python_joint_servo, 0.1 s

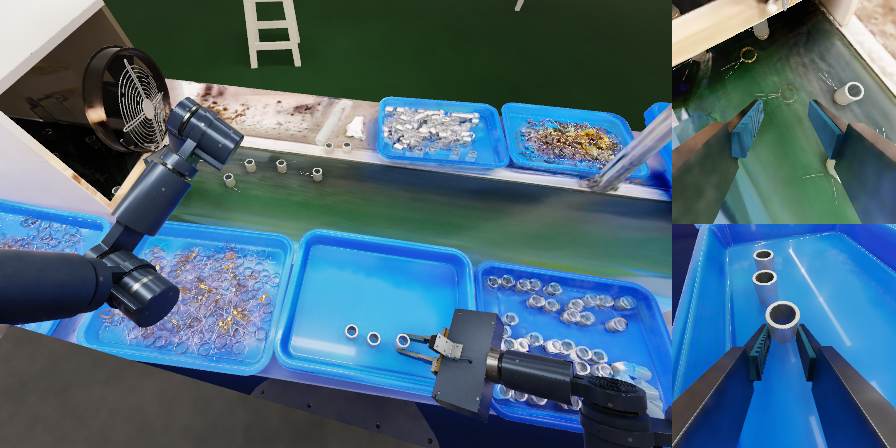R joints 139 -51 -18 119 10 -26 -144, 315 -84 26, 14 76 -64, 98 -19 -1, 24. L joints -115 -94 109 -85 29 103 -73, 594 524 59, 25 49 -84, 89 -46 -1, 42. Torso joints 546. Base. Head 14 57. Camera 152 21 676, 52 12 -85, 25 -97 1
right.servo_j([2.424, -0.896, -0.322, 2.080, 0.181, -0.452, -2.522])
right.gripper.move(0.024)
left.servo_j([-2.003, -1.641, 1.899, -1.484, 0.510, 1.797, -1.276])
left.gripper.move(0.042)
torso.move(0.546)
base.move(0.000, 0.000, 0.000)
head.move(0.250, 1.000)

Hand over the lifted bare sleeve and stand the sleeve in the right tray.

right.servo_j([2.423, -0.896, -0.322, 2.080, 0.181, -0.452, -2.525])
right.gripper.move(0.018)
left.servo_j([-2.012, -1.641, 1.886, -1.437, 0.509, 1.760, -1.296])
left.gripper.move(0.043)
head.move(0.248, 0.998)
